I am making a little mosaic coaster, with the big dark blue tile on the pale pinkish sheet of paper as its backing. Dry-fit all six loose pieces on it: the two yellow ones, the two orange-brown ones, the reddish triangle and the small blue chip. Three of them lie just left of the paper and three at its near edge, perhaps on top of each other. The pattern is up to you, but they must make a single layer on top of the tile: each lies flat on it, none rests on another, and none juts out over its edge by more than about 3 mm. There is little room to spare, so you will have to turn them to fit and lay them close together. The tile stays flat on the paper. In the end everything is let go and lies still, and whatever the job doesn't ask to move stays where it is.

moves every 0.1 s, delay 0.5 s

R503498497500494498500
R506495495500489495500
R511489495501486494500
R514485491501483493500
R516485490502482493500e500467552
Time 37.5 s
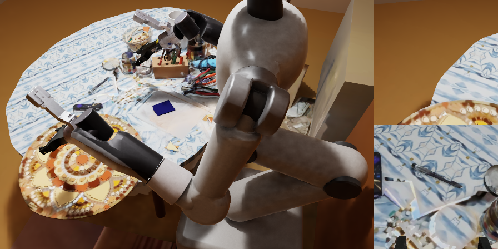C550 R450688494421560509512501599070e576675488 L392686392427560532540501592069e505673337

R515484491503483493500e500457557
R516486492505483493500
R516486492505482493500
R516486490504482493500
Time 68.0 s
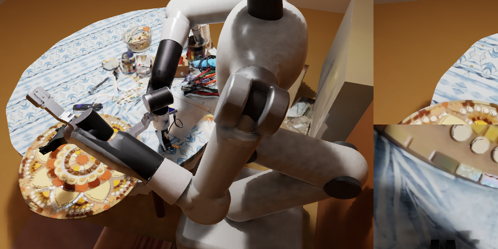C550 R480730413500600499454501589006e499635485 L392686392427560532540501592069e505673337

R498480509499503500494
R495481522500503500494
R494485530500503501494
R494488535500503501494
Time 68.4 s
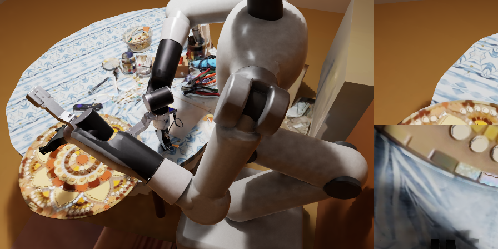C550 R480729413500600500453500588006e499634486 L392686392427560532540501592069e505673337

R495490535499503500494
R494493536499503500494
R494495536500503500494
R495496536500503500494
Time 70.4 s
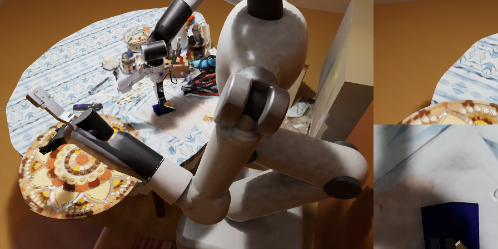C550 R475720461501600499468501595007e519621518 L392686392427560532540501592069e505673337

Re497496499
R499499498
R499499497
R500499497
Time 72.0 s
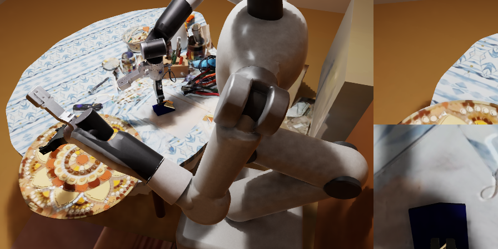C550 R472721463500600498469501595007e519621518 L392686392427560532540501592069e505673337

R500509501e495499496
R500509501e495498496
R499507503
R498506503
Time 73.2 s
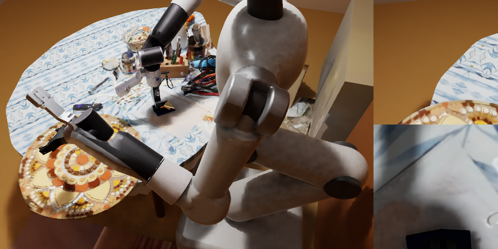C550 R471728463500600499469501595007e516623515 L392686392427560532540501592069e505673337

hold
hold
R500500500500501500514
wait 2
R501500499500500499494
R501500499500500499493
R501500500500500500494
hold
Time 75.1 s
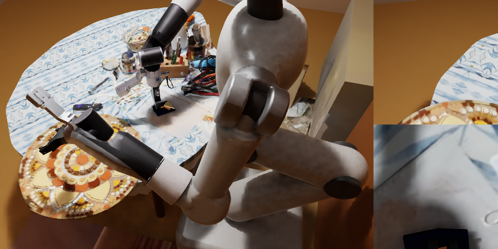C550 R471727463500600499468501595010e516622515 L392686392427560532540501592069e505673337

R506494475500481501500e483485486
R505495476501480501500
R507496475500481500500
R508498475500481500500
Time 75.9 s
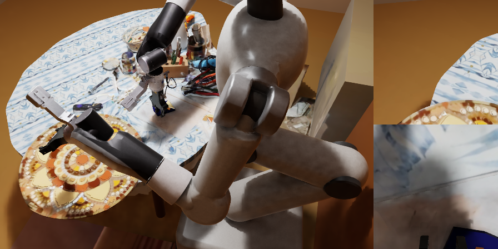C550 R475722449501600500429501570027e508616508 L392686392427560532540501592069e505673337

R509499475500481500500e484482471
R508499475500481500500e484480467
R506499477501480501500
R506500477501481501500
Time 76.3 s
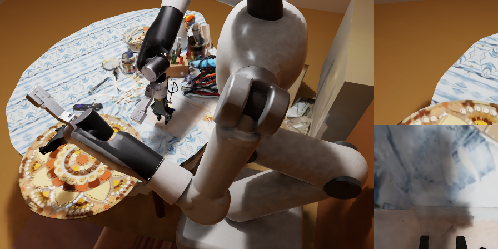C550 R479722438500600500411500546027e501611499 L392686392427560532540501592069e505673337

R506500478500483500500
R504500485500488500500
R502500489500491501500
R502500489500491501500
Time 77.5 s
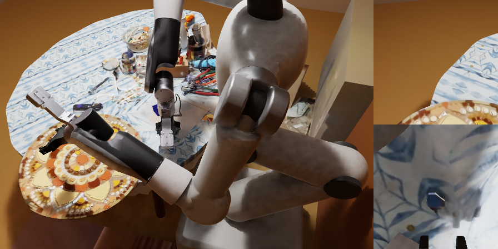C550 R485722420500600500400500494027e492605479 L392686392427560532540501592069e505673337

R498499499e500506503
hold
hold
hold
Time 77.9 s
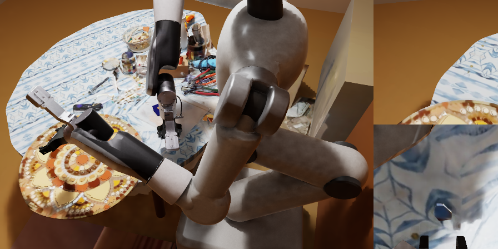C550 R486722417500600500401500484027e492605478 L392686392427560532540501592069e505673337

hold
hold
hold
R501504495
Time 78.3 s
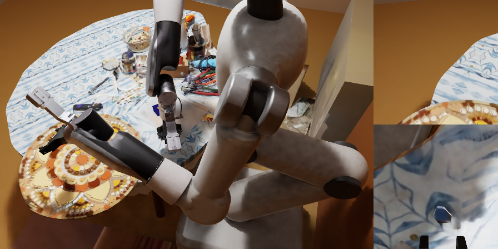C550 R485722417500600500401500484027e492606477 L392686392427560532540501592069e505673337

R502507491500501500500
R503506491
R502507495
R501508497500501500500e501515502
R501509498e501516503
R502506498
R501505499
R500506499
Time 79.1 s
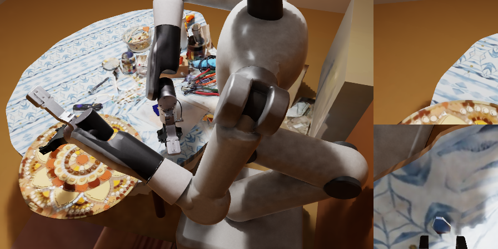C550 R486725415500600500401500485027e492609476 L392686392427560532540501592069e505673337

R500506500
R500505500
R500504499
R500502499e501507502
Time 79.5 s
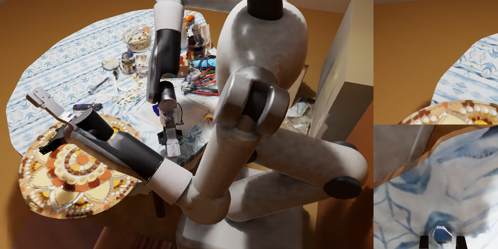C550 R486727414501600500401501486027e492613476 L392686392427560532540501592069e505673337

Re501506502
hold
hold
hold
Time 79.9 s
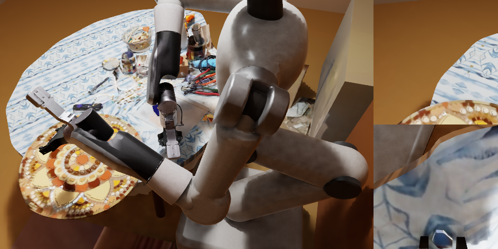C550 R486729414501600500401501486027e492614476 L392686392427560532540501592069e505673337

R501500499500500500482
R500500499500500500482
R500500500500500500487
R500500500500500500492
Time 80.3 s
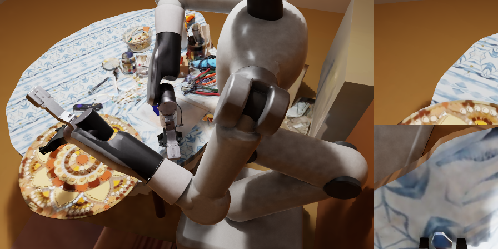C550 R486729414500600500401500486027e492615477 L392686392427560532540501592069e505673337

R500500500500500500492
R500500500500500500492
R500497500
R500493500
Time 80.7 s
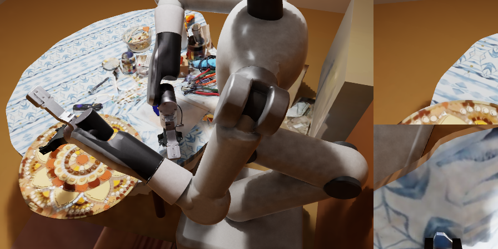C550 R486729414500600500401500486018e492615477 L392686392427560532540501592069e505673337

R498487506500497500490
R496482512500495500490
R491484524501494501490
R489487533501494501490
R489489536501495501490e509483527
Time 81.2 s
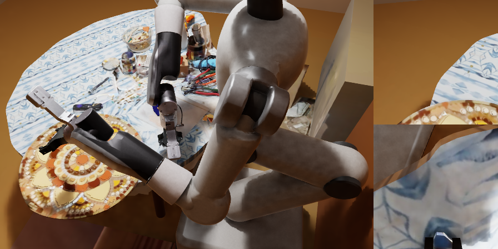C550 R486728414501600500401500486018e492614477 L392686392427560532540501592069e505673337

R488491537501495501490e510488529
R491494536500495500490
R490495537500495500490
R489496537500495500490
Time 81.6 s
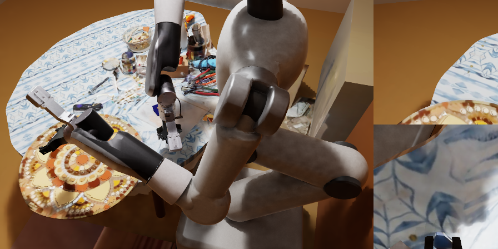C550 R484722423501600500403501476018e494606483 L392686392427560532540501592069e505673337

R489497538501495500490e514495526
R490498538501495500490e515500528
R492500535499496500490
R491500537500495500490
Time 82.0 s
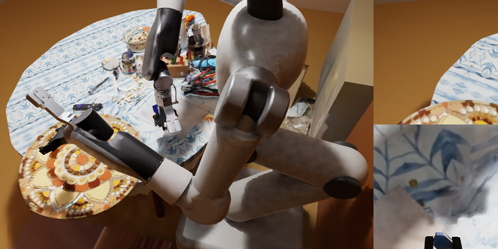C550 R481720435501600500405501469018e497601491 L392686392427560532540501592069e505673337

R489499538501495501490
R489499535501496501490e518507526
R491500531501497500490e519514527
R494502523499499499490
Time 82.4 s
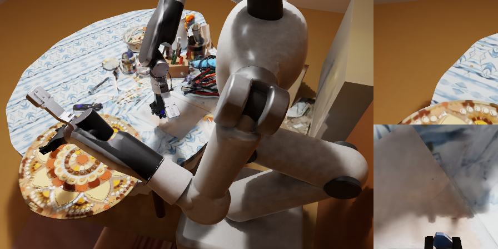C550 R477719450501600499409501460018e503598501 L392686392427560532540501592069e505673337

R495501518499498500490
R496501517e511509514
R496500513501499501490e511512513
R499501508500499500490
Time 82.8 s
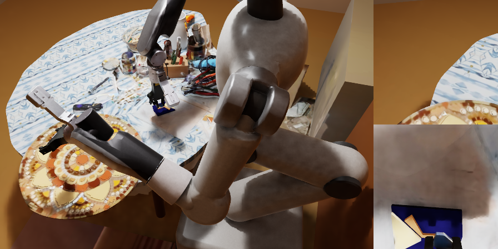C550 R474719462501600501411501454018e508598507 L392686392427560532540501592069e505673337

R499501507
R497501509500498500490
R497501510e508509508
R497500510500498500490e509511510
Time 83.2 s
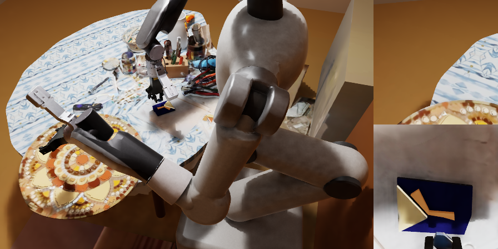C550 R472719469500600501413501451018e512601513 L392686392427560532540501592069e505673337

R499501507
R499501504
R499500502
hold
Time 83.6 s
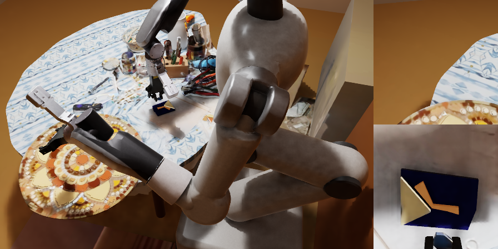C550 R471720472501600501415501448018e514604515 L392686392427560532540501592069e505673337

hold
R502502498
R505505494
R506509492
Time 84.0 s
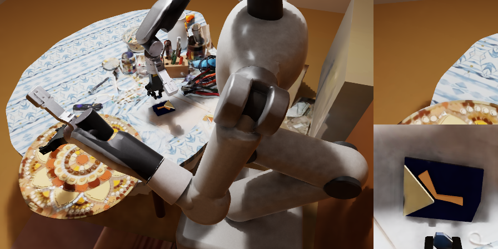C550 R471720473501600500415501448018e516605517 L392686392427560532540501592069e505673337

R505511493
R503509496e501512501
R501508499e502512502
R501508500
R501507501
R500507500
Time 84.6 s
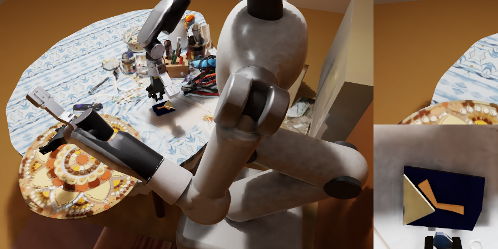C550 R473722470501600500415501448018e515607516 L392686392427560532540501592069e505673337

R500507500
R500506500
R500504501
R500502500
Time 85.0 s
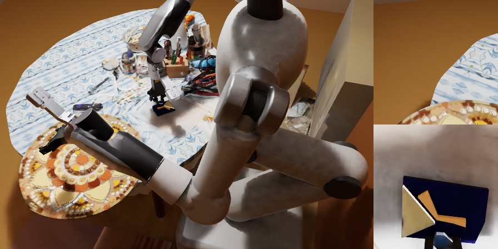C550 R473726470501600500415501448018e515611516 L392686392427560532540501592069e505673337

Re502504502
Re502504502
hold
hold
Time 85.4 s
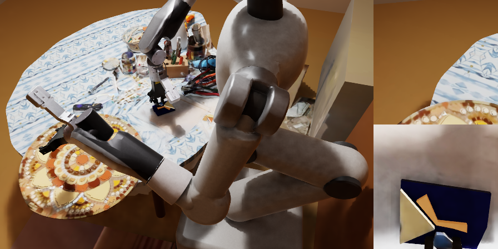C550 R473727470501600500415501448018e515612516 L392686392427560532540501592069e505673337

hold
hold
hold
R500500500500499500514
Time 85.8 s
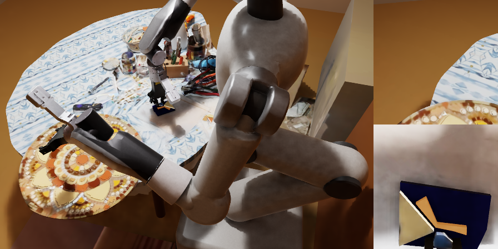C550 R473727470501600500415501447018e515613516 L392686392427560532540501592069e505673337

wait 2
R500500501500500500493
R500500500500500500492
R500500500500500500494
hold
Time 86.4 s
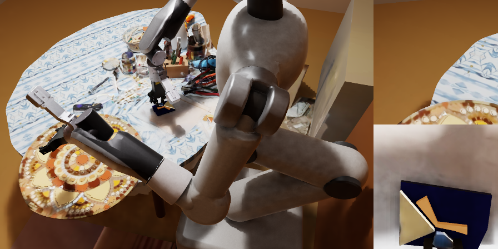C550 R473727470501600500415501447029e515613516 L392686392427560532540501592069e505673337

hold
hold
R500497500
R500493500
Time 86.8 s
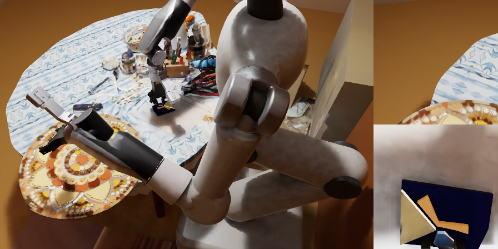C550 R473727470501600500415501447022e516612517 L392686392427560532540501592069e505673337

R503491498500505501500
R506490496500511501500
R515491492499516500508
R521491490499518500508
R525494488499518500506
R526496487499517500500
R528498487499517500500
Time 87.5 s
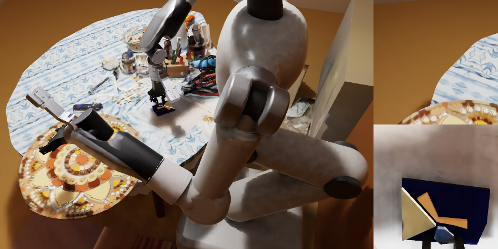C550 R474725470500600501411500454022e517612518 L392686392427560532540501592069e505673337

R528499487499518500500
R528499487499518500500
R529499487499518500500
R529500487499518500500
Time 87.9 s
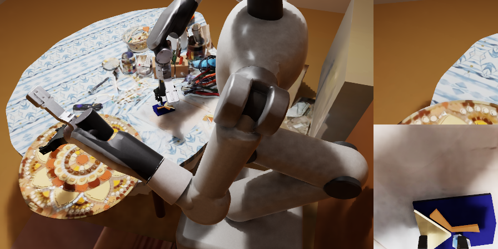C550 R482722466499600501402499479029e521614521 L392686392427560532540501592069e505673337

R530501486499518499500
R530501486499518499500
R528500487500517500500
R527499489501518501500
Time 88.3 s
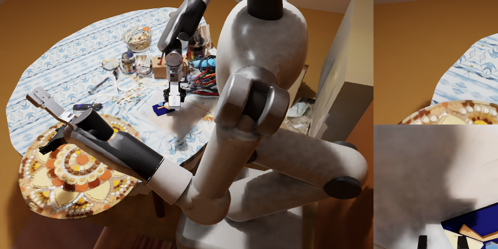C550 R493721461497600501400497509029e526620523 L392686392427560532540501592069e505673337

R530499489501520501500
R534500488501521500500
R534501488501520499500
R527502490500515498500e492501496
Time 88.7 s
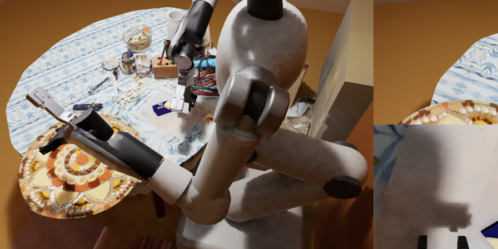C550 R502722456497600500405497532029e529625524 L392686392427560532540501592069e505673337

R521501492500510498500e484490494
R510499496501507501500
R511499495500507500500
R512500495500506499500
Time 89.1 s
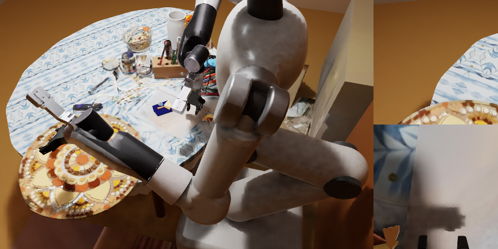C550 R512722452496600502417496555029e528628523 L392686392427560532540501592069e505673337

R511500495500504500500e490495495
R508500496e488492495
R506499498500504500500
R507500497500508500500
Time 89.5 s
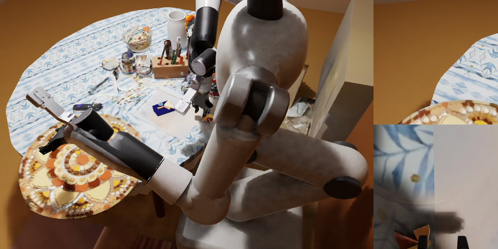C550 R516722450496600503424495564029e526628521 L392686392427560532540501592069e505673337

R509501496500509499500
R507500496500504499500e491497495
R504499497e491494496
hold
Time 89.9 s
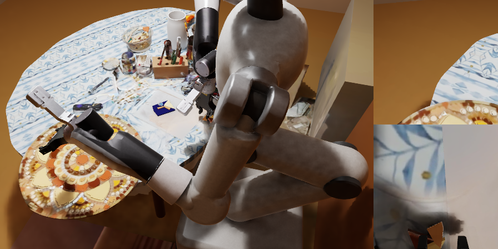C550 R519722449496600503428495569029e524627520 L392686392427560532540501592069e505673337

hold
hold
hold
hold
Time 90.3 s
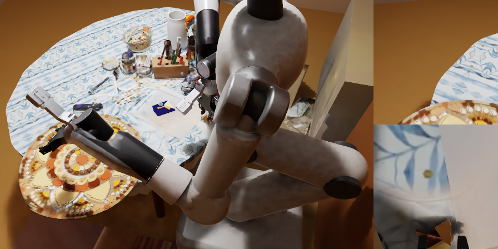C550 R521722448496600504434495575029e523628519 L392686392427560532540501592069e505673337

hold
hold
R496505498500501500494
R493509497500502500494
R494507498500502500495
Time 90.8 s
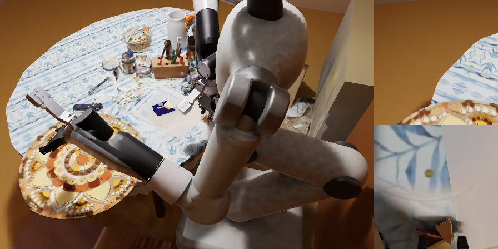C550 R521722448497600504433495574029e522627519 L392686392427560532540501592069e505673337

R497507499e492497495
R497508500e491496495
R496508502501501501500
R497506501
R499506501
R499507501
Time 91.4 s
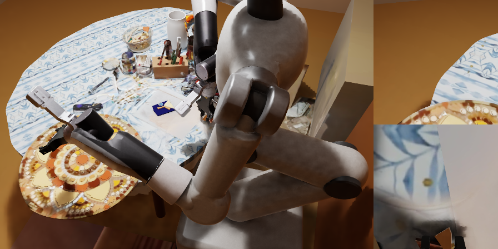C550 R520725446497600503435496576024e521628518 L392686392427560532540501592069e505673337

R499506501
R499505501e496498497
R499505501e496497497
R498503501
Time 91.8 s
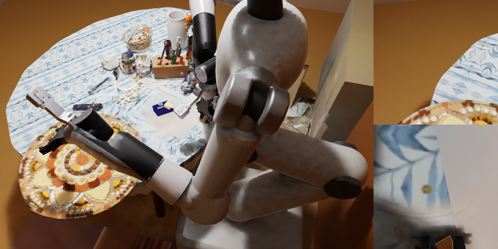C550 R519727447497600504436495576023e519627516 L392686392427560532540501592069e505673337

R498501501
R498501501
R498501501
R498501501
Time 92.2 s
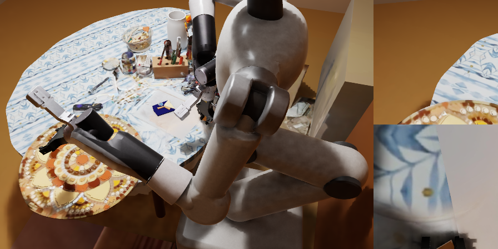C550 R519729447497600504436495576023e518628516 L392686392427560532540501592069e505673337

R498501501
R498501501
R498501501
R498501501500500500485
R498501501500500500485
R498500502500500500490
R499500501500500500492
R499500501500500500492
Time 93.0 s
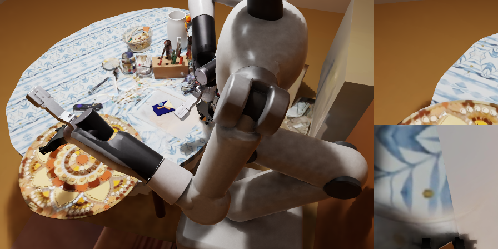C550 R519729447497600504436495576023e518628515 L392686392427560532540501592069e505673337

R500500500500500500492
R500497500
R500493500
R498488501500505500490
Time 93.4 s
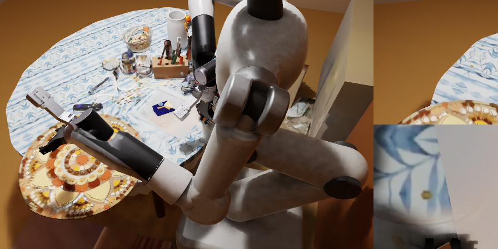C550 R519729447497600503435495576017e518627515 L392686392427560532540501592069e505673337

R494484501499511500490
R482483505499515500490
R472484509499516500490
R476490507499510501490
R475493507499511500490e500486503
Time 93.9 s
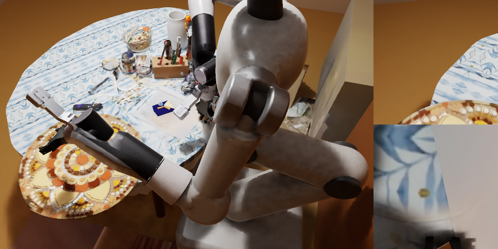C550 R519727447497600504438495578017e518626516 L392686392427560532540501592069e505673337

R471494510499514499490e500486503
R473495509500510501490
R474496508499511501490
R471497509499514500490
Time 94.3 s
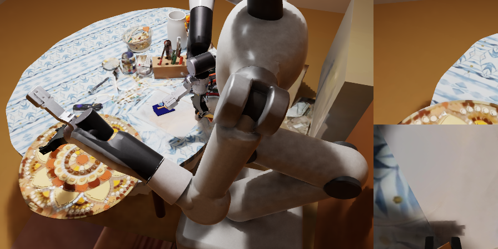C550 R511722450498600503453496588017e520622519 L392686392427560532540501592069e505673337

R475497508500511501490
R475498508499511500490
R471498509499514500490
R475498508499511501490
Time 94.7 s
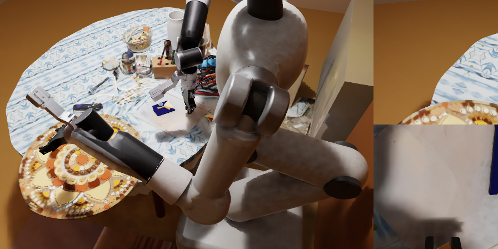C550 R500720454500600502471498596017e521618520 L392686392427560532540501592069e505673337

R476499507499511500490
R473500508499513499490
R475500507500510501490e504517500
R484502503498509500490
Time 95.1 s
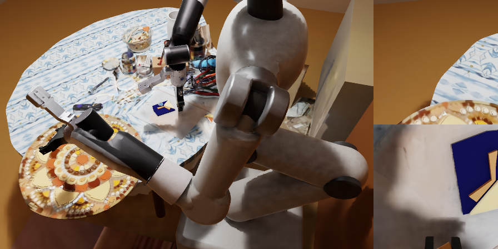C550 R490720457500600502486498599017e521617520 L392686392427560532540501592069e505673337

R486502504498509499490
R486503504499508499490
R491504502499507499490
R492502500499505499490
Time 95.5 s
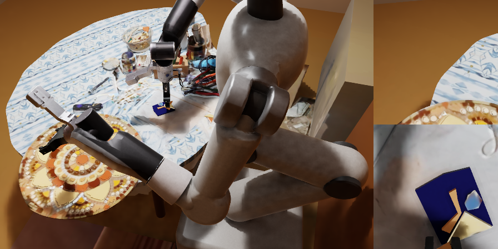C550 R480719461499600501501499600017e521621520 L392686392427560532540501592069e505673337

R495501499498503499490
R497502498498504499490
R496501500499505500490
R495502499499506500490
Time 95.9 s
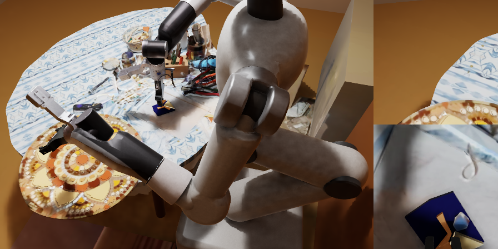C550 R474719464499600501512499599017e525629520 L392686392427560532540501592069e505673337

R494501500499506500490
R496501499499504500490
R499501498
R500500497
